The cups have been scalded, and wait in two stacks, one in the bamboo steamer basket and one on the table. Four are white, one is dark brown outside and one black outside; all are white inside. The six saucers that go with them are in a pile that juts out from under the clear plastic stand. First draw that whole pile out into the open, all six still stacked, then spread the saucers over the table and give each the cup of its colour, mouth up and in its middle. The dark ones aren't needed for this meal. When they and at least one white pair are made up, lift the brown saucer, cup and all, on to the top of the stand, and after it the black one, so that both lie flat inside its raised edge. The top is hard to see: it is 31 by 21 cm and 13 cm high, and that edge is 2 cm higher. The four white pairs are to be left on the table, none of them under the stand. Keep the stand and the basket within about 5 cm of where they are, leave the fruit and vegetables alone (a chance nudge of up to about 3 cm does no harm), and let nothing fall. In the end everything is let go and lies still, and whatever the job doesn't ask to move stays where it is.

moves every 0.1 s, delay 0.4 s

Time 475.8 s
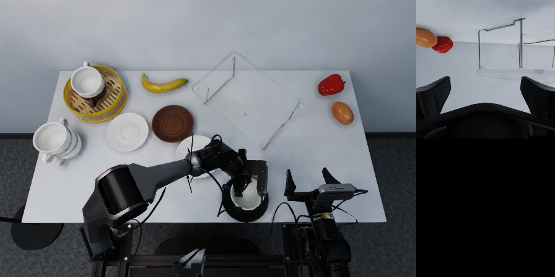C569 R572686298499531595400504497100 L533706296543590493514500599008

L497510493498502502494
L498507495
L499504497
L499501498
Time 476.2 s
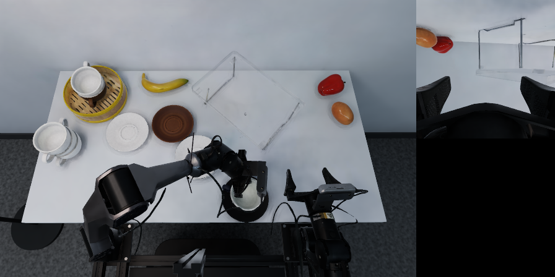C569 R572686298499531595400504497100 L533707295543590493515500599008

hold
hold
L500500500500500501528
L500500500500500501528
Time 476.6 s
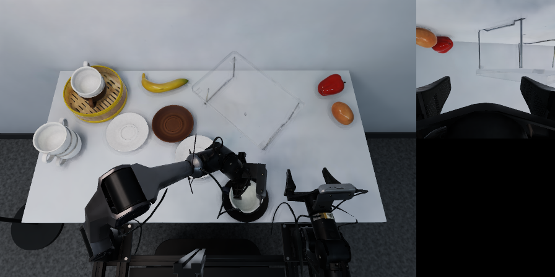C569 R572686298499531595400504497100 L533709294542590492516502599008

L500500500500500500519
hold
hold
hold
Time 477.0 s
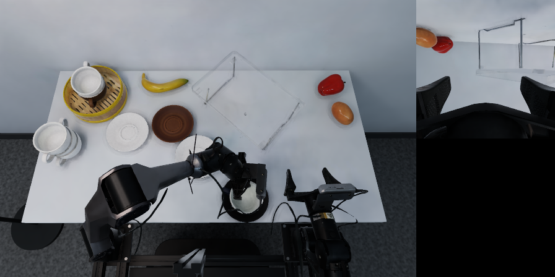C569 R572686298499531595400504497100 L533708294542590492515502599032

hold
L494492501
L490484502
L489474502500497501500
L488470503501494501500
L491467505501490501500
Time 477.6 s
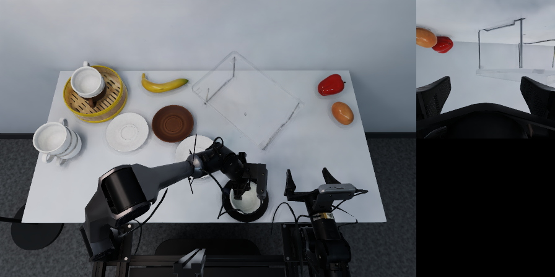C569 R572686298499531595400504497100 L533708294542590492515502599034

L495465505501488500500
L498475505501491500500
L500486503501495500500
L500495502
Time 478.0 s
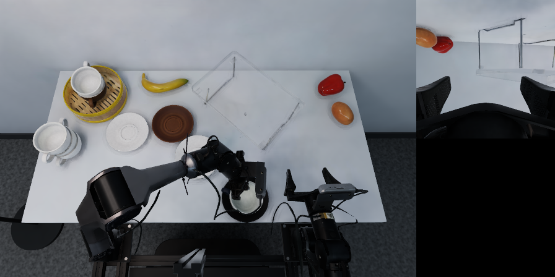C569 R572686298499531595400504497100 L530699293542591493511503599034

L500498502
L501497502
L501497502
L501497502
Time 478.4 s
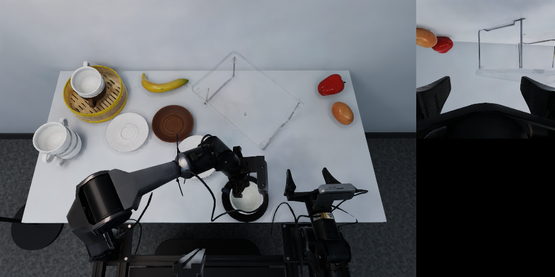C569 R572686298499531595400504497100 L529694294542591496504503600034

hold
hold
hold
hold
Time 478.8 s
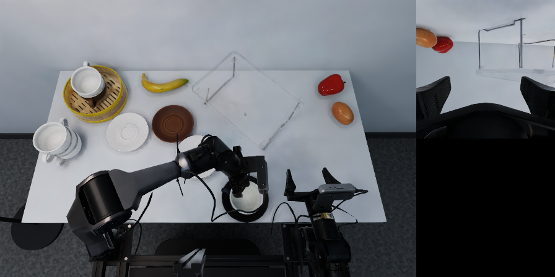C569 R572686298499531595400504497100 L529693294542591497503502600034

hold
L499500504500499500500
L494501516500494500500
L486501536501487500500
L475501558501479500500
L463501577501471500500
L451500591502465499500
L437499600503460498500
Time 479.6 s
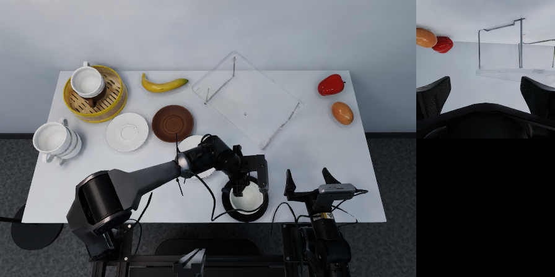C569 R572686298499531595400504497100 L528693297542591498499502600034

L421500604503456498500
L404499603503453498500
L389498597503451498500
L376499588504450498500
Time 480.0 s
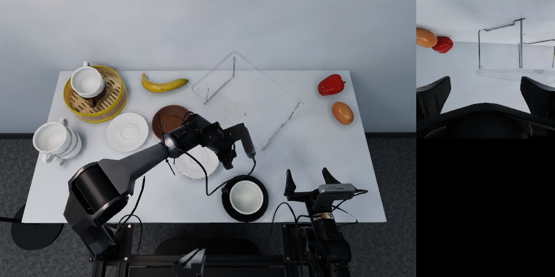C569 R572686298499531595400504497100 L514693324539591515464501593034

L414502556503466499500
L407502546503466499500
L392501542503463498500
L366498540504455497500
